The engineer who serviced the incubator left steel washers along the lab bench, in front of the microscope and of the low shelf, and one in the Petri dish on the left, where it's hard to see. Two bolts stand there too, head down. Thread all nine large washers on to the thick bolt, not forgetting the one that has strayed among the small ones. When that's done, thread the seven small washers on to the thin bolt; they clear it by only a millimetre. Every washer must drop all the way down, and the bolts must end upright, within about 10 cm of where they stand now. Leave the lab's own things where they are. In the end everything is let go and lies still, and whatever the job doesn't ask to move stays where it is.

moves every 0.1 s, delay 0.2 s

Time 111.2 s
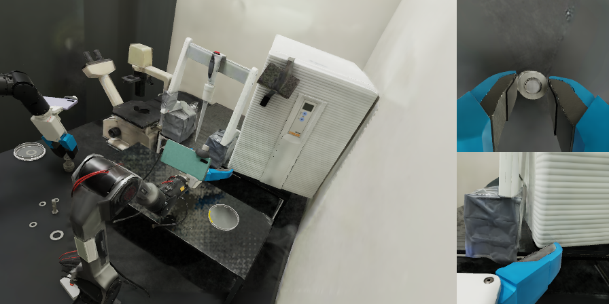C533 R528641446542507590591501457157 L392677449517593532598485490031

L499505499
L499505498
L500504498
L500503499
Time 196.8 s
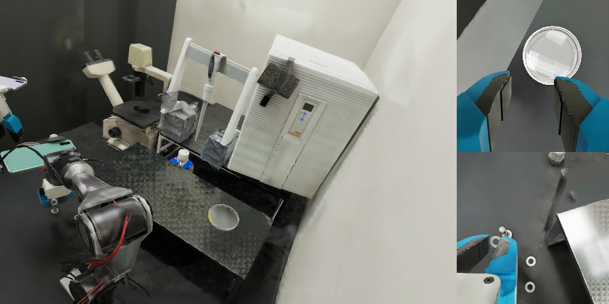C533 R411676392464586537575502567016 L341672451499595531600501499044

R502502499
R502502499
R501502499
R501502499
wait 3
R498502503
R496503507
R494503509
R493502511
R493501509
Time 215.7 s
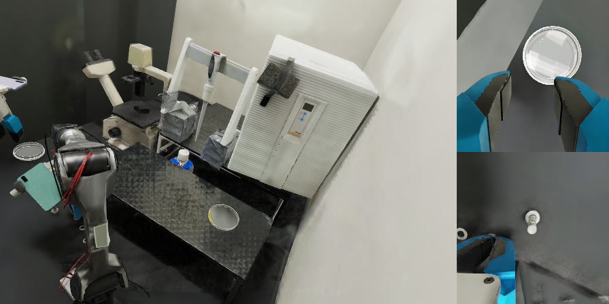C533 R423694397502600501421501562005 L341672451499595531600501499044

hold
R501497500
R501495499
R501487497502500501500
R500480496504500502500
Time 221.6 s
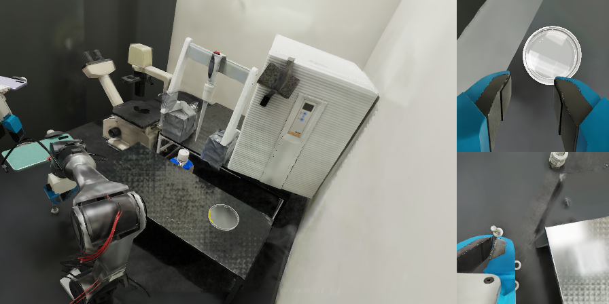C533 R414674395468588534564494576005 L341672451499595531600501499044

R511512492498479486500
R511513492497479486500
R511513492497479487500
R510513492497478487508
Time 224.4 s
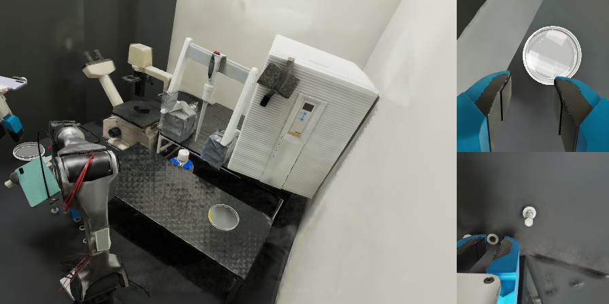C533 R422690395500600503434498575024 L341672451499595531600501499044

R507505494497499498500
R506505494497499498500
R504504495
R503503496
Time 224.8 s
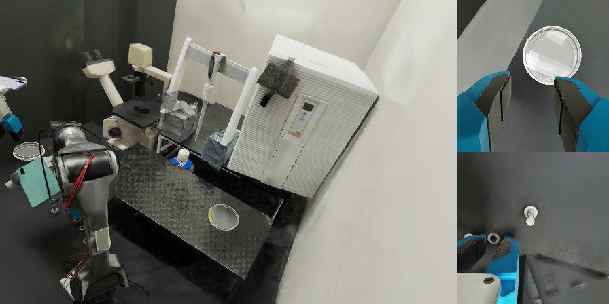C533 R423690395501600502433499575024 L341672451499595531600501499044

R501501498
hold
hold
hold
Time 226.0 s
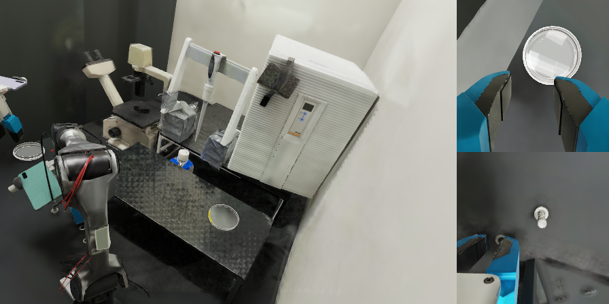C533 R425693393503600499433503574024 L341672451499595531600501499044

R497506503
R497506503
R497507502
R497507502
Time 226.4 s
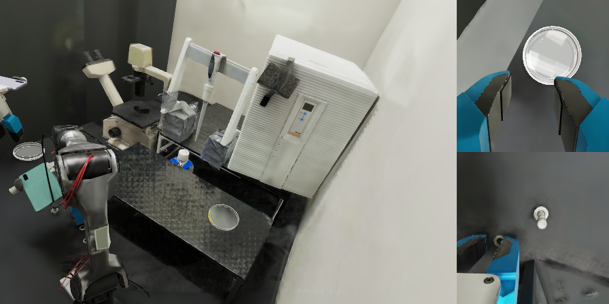C533 R426694393503600499433503574024 L341672451499595531600501499044

R498508503
R498508503
R497508503
R498508503
R498508502
R497508503
R498508503501500500491
R498508503501500500491
R498508501500500500495
R500507499
R500507499
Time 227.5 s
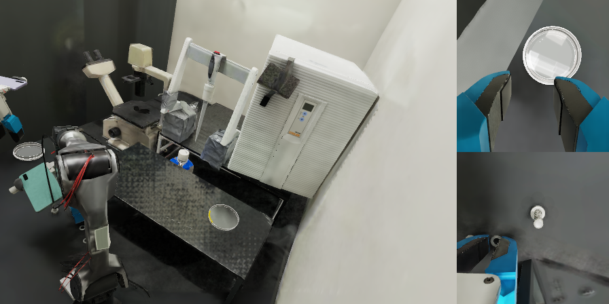C533 R425694394502600500433501574016 L341672451499595531600501499044

R500507499
R500507499500500500494
R500507499500500500494
R500507499500500500495
R499507499500500500506
R499507499
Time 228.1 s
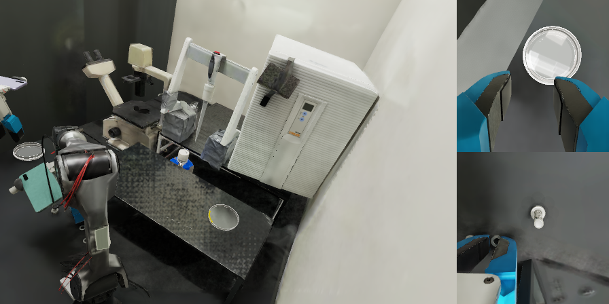C533 R425694394502600500433501574014 L341672451499595531600501499044

R499507500
R499507500
R499507500499500500490
R499507500
R499507500
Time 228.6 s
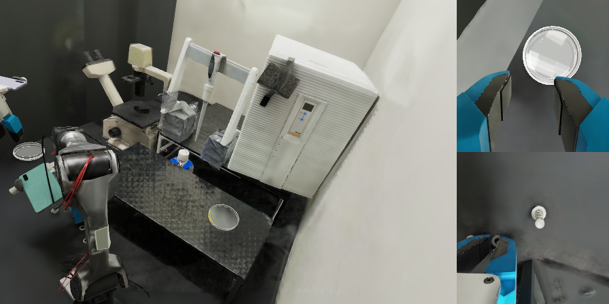C533 R425694394502600500433501574008 L341672451499595531600501499044

R499505500500500500508
R500505500500500500508
R500505500500500500507
R499506500
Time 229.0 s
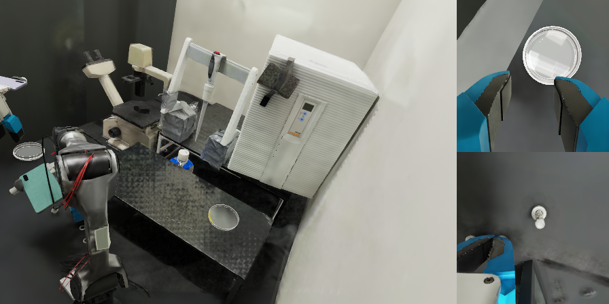C533 R425695394502600500433501574002 L341672451499595531600501499044

R499506500
R499506500
R499502500
R499499501
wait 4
R499498500
R499496499500502500500
R499493498501505501500
R498491498502509502500
R497488498503514504500
R497485498504517505500
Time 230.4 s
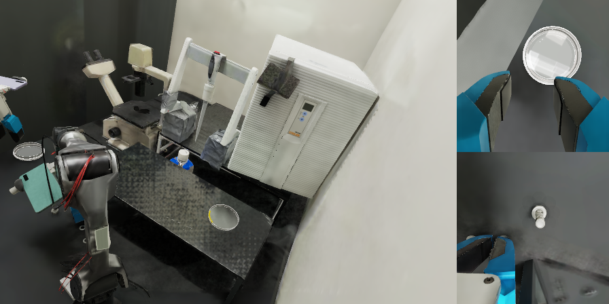C533 R425694393502600500435501576005 L341672451499595531600501499044

R495481499505519506500
R492480500506521508500
R491480501506523509500
R491480501506523509500
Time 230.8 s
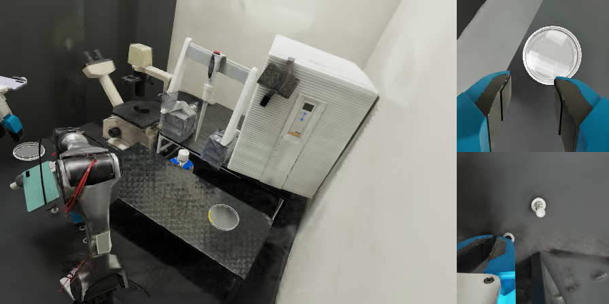C533 R426692392499600504451497587005 L341672451499595531600501499044

R490481501505523509500
R490481501505523510500
R490482502504523511500
R489482502504523511500
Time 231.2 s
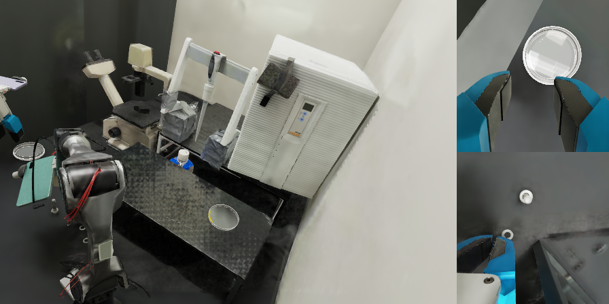C533 R426688392495599509471490595005 L341672451499595531600501499044

R488482502504523511500
R489482503504523511500
R489482503503523512500
R489483504503522512500
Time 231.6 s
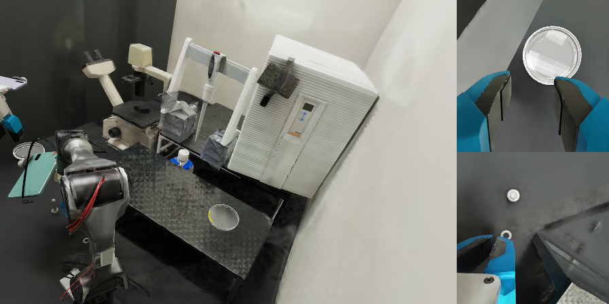C533 R424685393488598515499485599005 L341672451499595531600501499044

R488483504503522513500
R487483503503522513500
R487483504502522514500
R486483504502522514500
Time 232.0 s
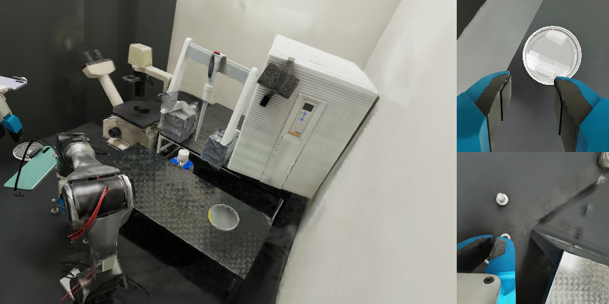C533 R423682393482596520524484596005 L341672451499595531600501499044

R486483504502522514500
R485483504501522515500
R485483504501521515500
R485483505501520515500
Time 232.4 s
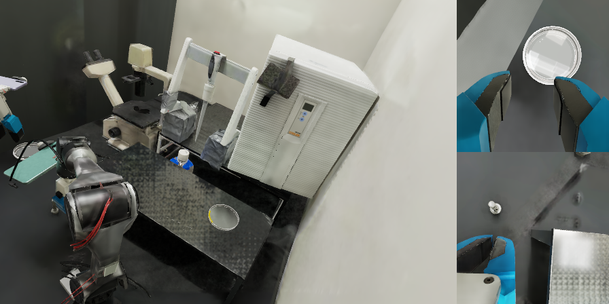C533 R420680393476594525548489587005 L341672451499595531600501499044

R485484504501519514500
R484485504501517513500
R487487503502512510500
R489488504502509508500
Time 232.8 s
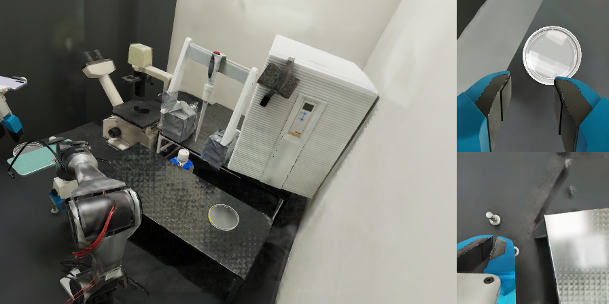C533 R417679393470591530566497575005 L341672451499595531600501499044

R490488503502508507500
R489488503502507506500
R489488502502505506500
R491488503503503504500
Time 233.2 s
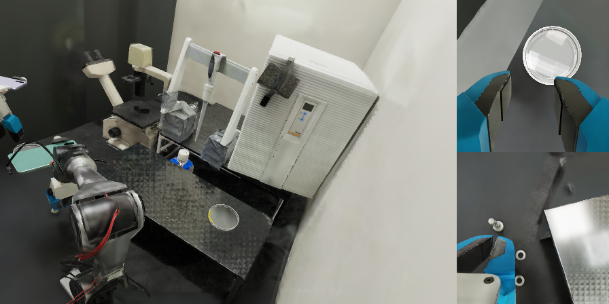C533 R415679393468589532573501569005 L341672451499595531600501499044

R493489503503502503500
R495488503503501503500
R496489503502501503500
R496489503502501503500
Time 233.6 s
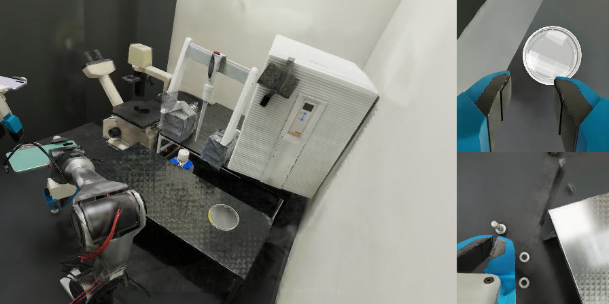C533 R414679393468589533574502567005 L341672451499595531600501499044

R495489503502500503500
R495490503502500503500
R496492502
R497494502
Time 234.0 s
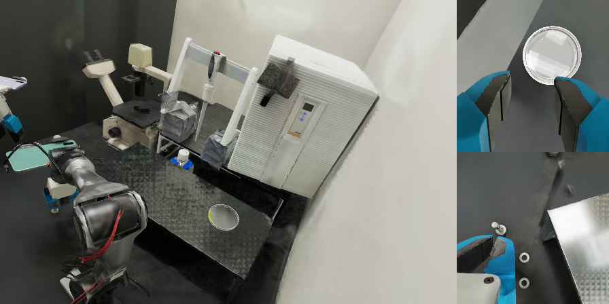C533 R414678393467588534574502567005 L341672451499595531600501499044

R497496501
R498498501
R499498502
R499498501
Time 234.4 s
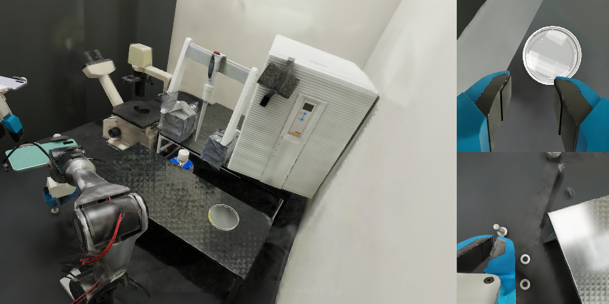C533 R413677393466587535574502567005 L341672451499595531600501499044

hold
hold
hold
hold
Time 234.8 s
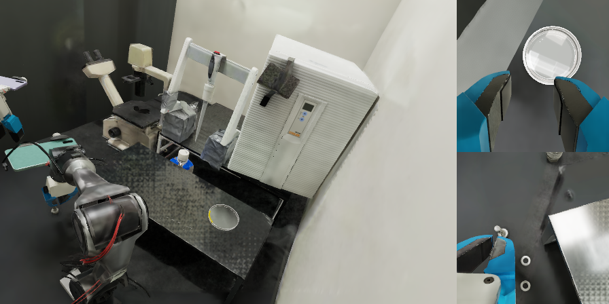C533 R412676394465587535574502567005 L341672451499595531600501499044

R503500500499500499500
R506500499
R511503496497498495500
R516508493495496492500
R520512490493494489500
R523517489491493487500
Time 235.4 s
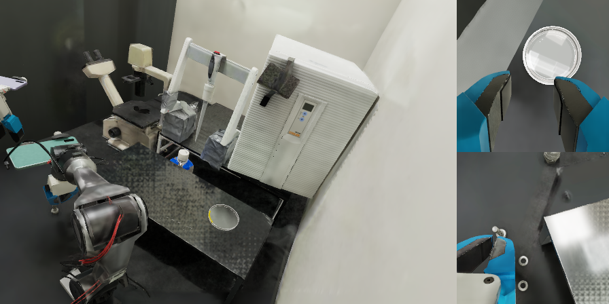C533 R414675394467588535573501568005 L341672451499595531600501499044

R525520487488491485509
R526521487487490484509
R525522486486489483514
R525522485485488483510
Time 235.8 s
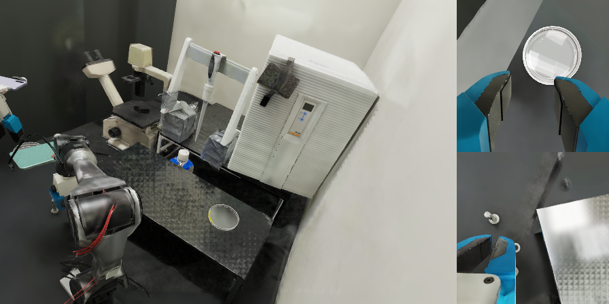C533 R421678393477594525567497574013 L341672451499595531600501499044

R525522486486489484508
R525520487487490486500
R522517488489492488500
R520515489491493490500
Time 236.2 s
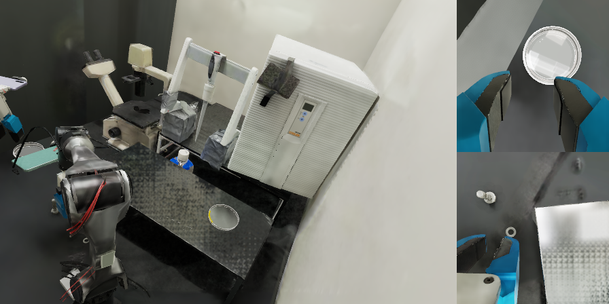C533 R425683391487599512559498581025 L341672451499595531600501499044

R518514490492494492500
R517513492494495493500
R516511492494496493500
R514511492495497494500
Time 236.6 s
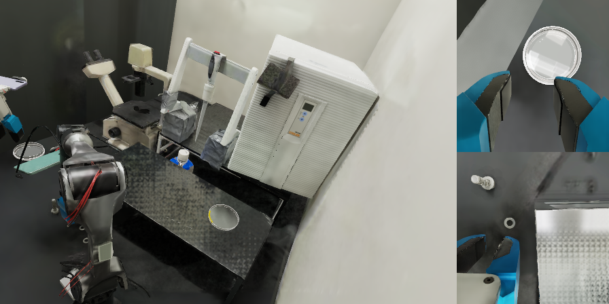C533 R429687389494600504553500585026 L341672451499595531600501499044

R514512493495497494500
R514511493495498495500
R513509493496498495500
R512507493497499496500
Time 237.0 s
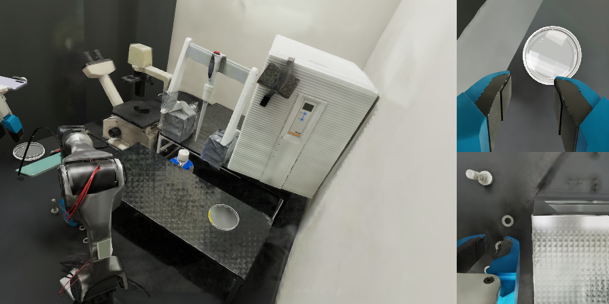C533 R430689389497600501551501586026 L341672451499595531600501499044

R510506493497499496500
R510506492497499496500
R511506492497499496500
R511506492497499496500
R509505492497499497500
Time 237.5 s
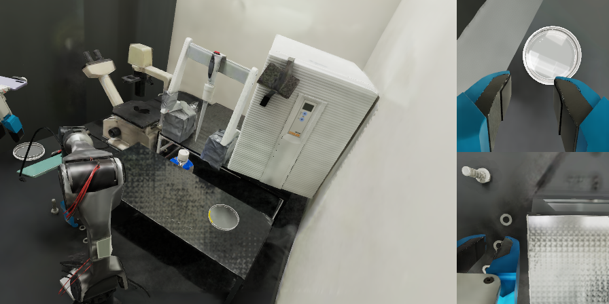C533 R430690389497600501551501586026 L341672451499595531600501499044

R507504493497499498500
R504503495
R502502498
hold
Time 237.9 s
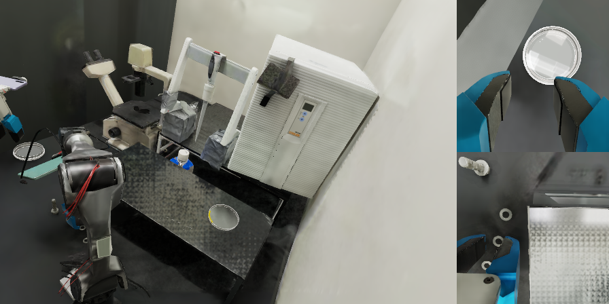C533 R433691388500600499550501587026 L341672451499595531600501499044

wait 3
R500502500
R501504499
R501506499
R501507500
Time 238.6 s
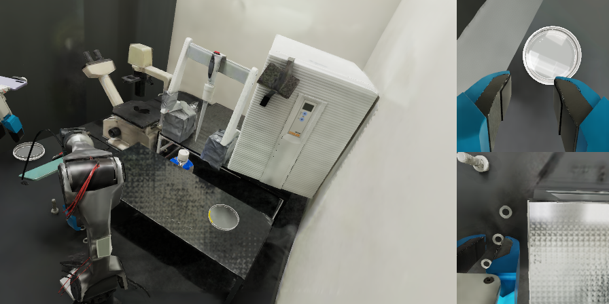C533 R434691387501600498550502587026 L341672451499595531600501499044

R498506502
R497505504
R496505504
R496505504
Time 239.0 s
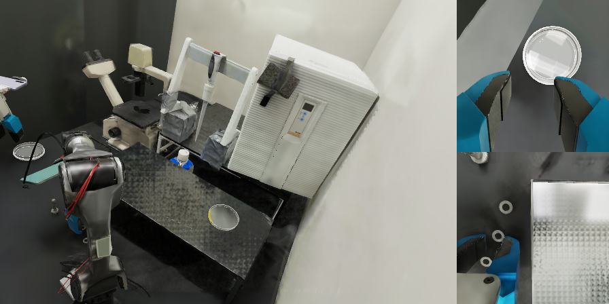C533 R435693386501600497550502587026 L341672451499595531600501499044

R496505503
R496504503
R496504503
R496505503
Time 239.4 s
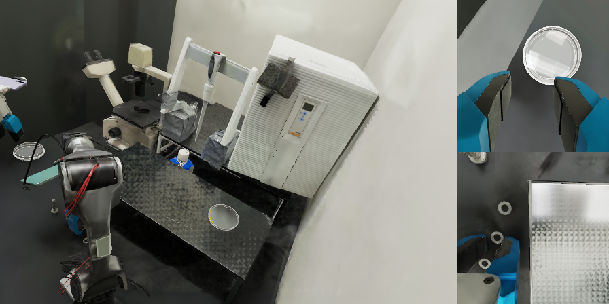C533 R435694386501600497550502587026 L341672451499595531600501499044

R496505503501501501494
R496505503501501501494
R496505502
R496504502
R496504501
R496504501
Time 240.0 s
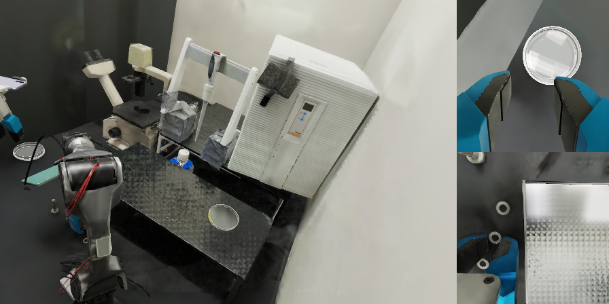C533 R435694387501600498549501587020 L341672451499595531600501499044

R496504501501500501495
R497504501501500501495
R497504501501500501492
R497504500500501501493
R496504500500501501492
R496504500500501501492
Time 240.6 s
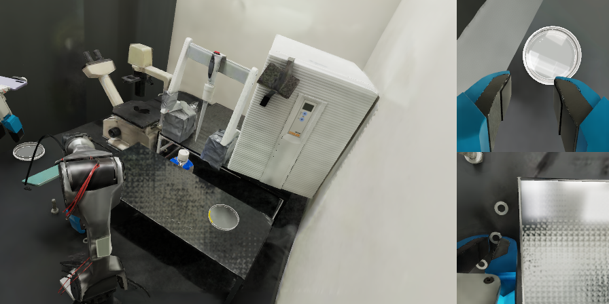C533 R435695387501600498550501587016 L341672451499595531600501499044

R496504500
R497504500
R497504500
R497502500
R496499500
R496497500
R496494500
R494489501502502503490
R492483503504504504490
R486476505507507508490
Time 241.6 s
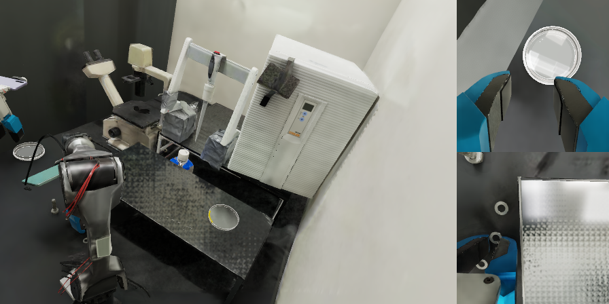C533 R435695387501600498550501587016 L341672451499595531600501499044

R483472506509509510490
R478471508512511513490
R475470510513512516490
R471471511514513518490
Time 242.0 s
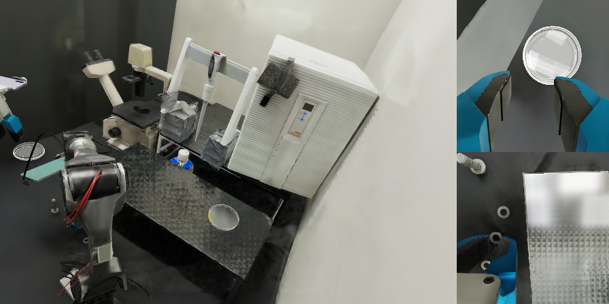C533 R432688388494600507556498583016 L341672451499595531600501499044

R469472511514513519490
R469474511513512517490
R471477510511510515490
R475480509509508513490
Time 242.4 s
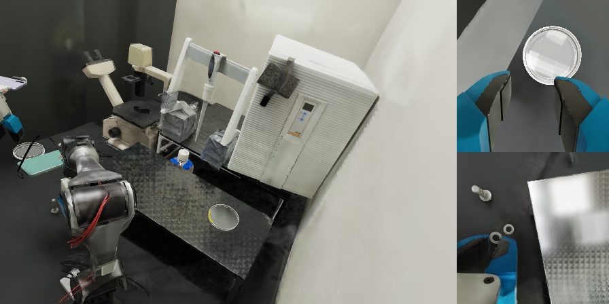C533 R424682391479595522567498574016 L341672451499595531600501499044

R480483508507506511490
R484485507506504508490
R486486506506503507490
R487486506505503506490
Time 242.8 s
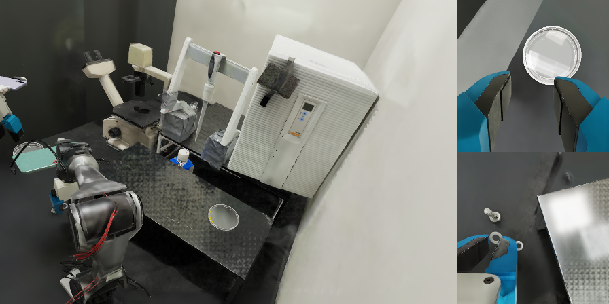C533 R418680392470591529573501569016 L341672451499595531600501499044

R489487506505502505490
R489487506504502504490
R488488505504501503490
R490489505504501503490
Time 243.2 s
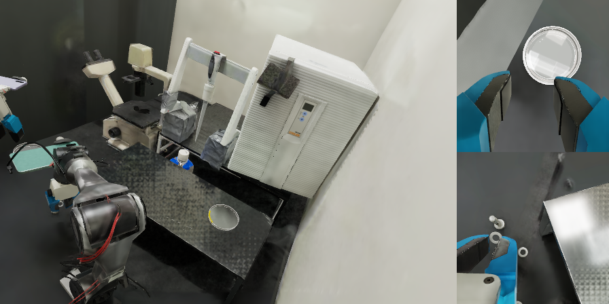C533 R415679392468589532574503567016 L341672451499595531600501499044

R493489506503501503490
R495490506503500502490
R496491505503500502490
R496491504502500502490
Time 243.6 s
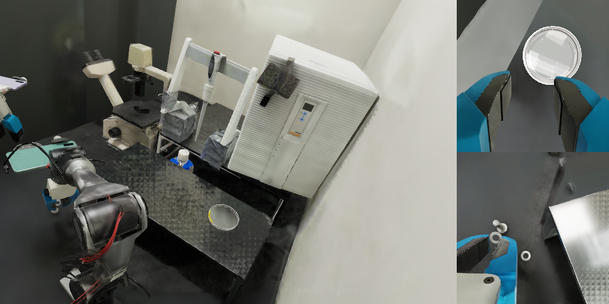C533 R414678392467588533575502567016 L341672451499595531600501499044

R496491504
R497491504
R497492504
R497492503
R498495502
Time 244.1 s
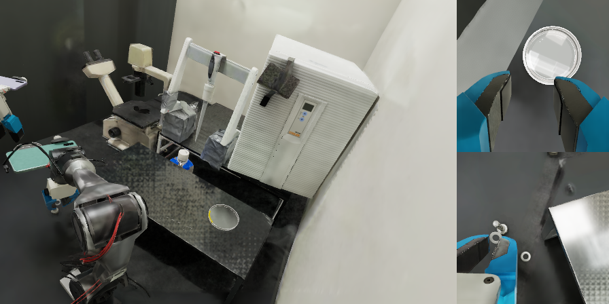C533 R414678393467588534575502567016 L341672451499595531600501499044

R498497501
hold
hold
hold
